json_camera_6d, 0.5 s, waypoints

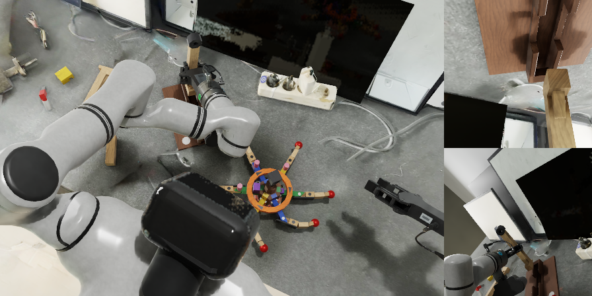R 290 71 754, -65 -46 60, 68 -2 73, 42. L -75 -204 1016, -31 -56 77, -95 21 -23, 22. Camera 1013, 0 -38 -93
{"right": {"position": [0.290, 0.071, 0.754], "rotation": [0.330, -0.885, -0.327, 0.682, -0.016, 0.732], "gripper": 0.042}, "left": {"position": [-0.075, -0.204, 1.016], "rotation": [0.027, 0.803, 0.596, -0.950, 0.205, -0.234], "gripper": 0.022}}

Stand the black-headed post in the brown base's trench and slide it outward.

{"right": {"position": [0.290, 0.071, 0.754], "rotation": [0.330, -0.886, -0.327, 0.681, -0.017, 0.732], "gripper": 0.043}, "left": {"position": [-0.073, -0.197, 1.031], "rotation": [0.020, 0.801, 0.599, -0.950, 0.201, -0.237], "gripper": 0.000}}
